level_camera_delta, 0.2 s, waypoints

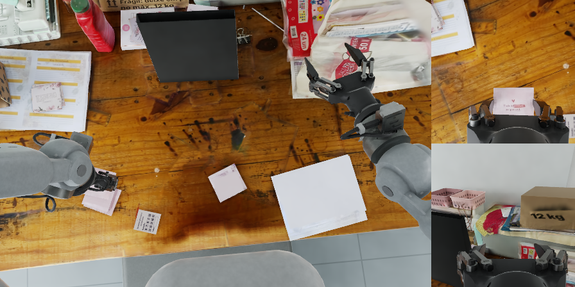R 219 993 436, -34 37 87, 93 0 36, 87. L -274 1245 229, 1 99 13, 96 3 -26, 69. Camera 1314, 0 97 25, 100 0 0

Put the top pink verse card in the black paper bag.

R500501500500500500501 L547425550531495495494
